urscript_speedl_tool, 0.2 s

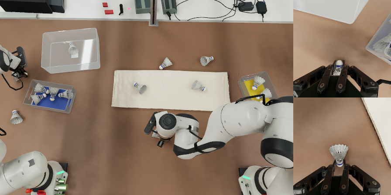R 84 1221 197, 1 100 0, 48 0 88, 31. L -764 1222 589, 1 100 0, 39 0 -92, 29. Camera 1241, -1 94 33, 100 1 0

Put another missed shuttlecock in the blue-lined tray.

speedl(in_tool([-0.001, -0.001, -0.011, 0.00, -0.01, -0.01]), a=5) # right
rq_move(254) # right
speedl(in_tool([-0.001, 0.001, -0.006, -0.01, -0.03, 0.00]), a=5) # left
rq_move(254) # left
